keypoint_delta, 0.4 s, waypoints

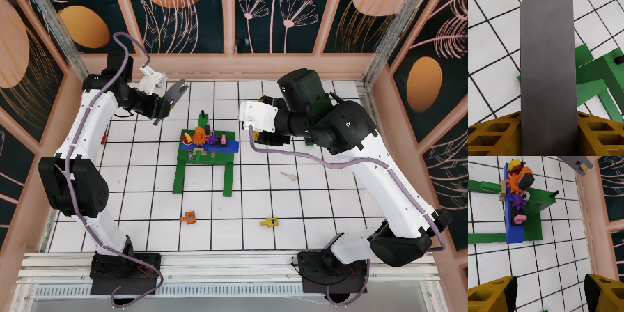R 65 589 430, -51 69 52, 12 -54 83, 51. L -207 735 581, 49 79 37, 82 -26 -51, 28. Camera 967, 1 87 49, 100 -1 0

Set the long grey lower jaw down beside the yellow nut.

R496493498518510509494490506 L525447463509489490560478467
